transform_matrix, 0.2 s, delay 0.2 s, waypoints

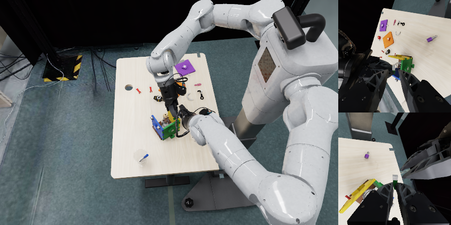R 365 -9 207, -22 61 -76, 30 78 54, 7. L 335 15 236, 22 -62 -75, -45 62 -64, 23. Camera 428 470 1071, -4 -50 -86, -100 9 0
right matrix: -0.929 0.299 -0.218 0.365 0.109 0.784 0.611 -0.009 0.353 0.544 -0.761 0.207; gripper: 0.007
left matrix: -0.866 -0.448 0.221 0.335 -0.479 0.620 -0.622 0.015 0.141 -0.645 -0.751 0.236; gripper: 0.023

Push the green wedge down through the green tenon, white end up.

right matrix: -0.931 0.295 -0.216 0.364 0.107 0.784 0.611 -0.009 0.350 0.546 -0.761 0.208; gripper: 0.000
left matrix: -0.862 -0.456 0.223 0.338 -0.487 0.619 -0.616 0.008 0.143 -0.640 -0.755 0.227; gripper: 0.024
